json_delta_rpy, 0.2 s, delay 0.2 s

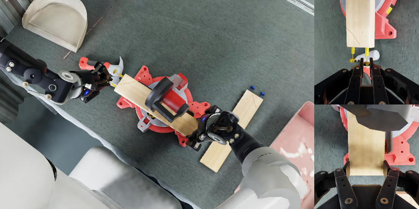R 398 -141 64, -1 32 -95, 100 4 0, 61. L 368 161 99, 56 -14 -82, -82 4 -57, 15. Camera 138 -179 1102, 24 16 -96, 56 -83 0

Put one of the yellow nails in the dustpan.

{"right": {"grip": 0.22}, "left": {"position": {"x": 0.1, "y": -0.1, "z": -0.3}, "grip": 0.08}}
